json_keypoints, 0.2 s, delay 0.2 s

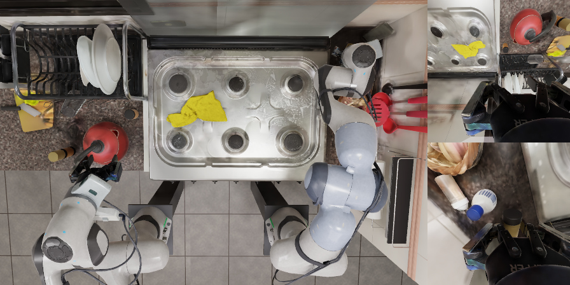R 709 -524 42, 14 -23 -96, 42 89 -16, 42. L 347 362 406, 46 -1 -89, -1 100 -1, 72. Camera 507 18 1372, -11 0 -99, 0 -100 0
{"right": {"points": [692.7, -496.1, 157.4, 696.0, -552.1, 46.8, 722.3, -496.5, 37.0]}, "left": {"points": [291.5, 363.1, 512.2, 346.6, 408.0, 405.2, 347.2, 316.4, 406.3]}}

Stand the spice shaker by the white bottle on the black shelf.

{"right": {"points": [662.0, -482.8, 233.4, 665.7, -531.9, 123.5, 671.9, -511.6, 116.8]}, "left": {"points": [292.3, 401.6, 494.6, 338.8, 447.3, 383.8, 344.3, 355.4, 386.5]}}
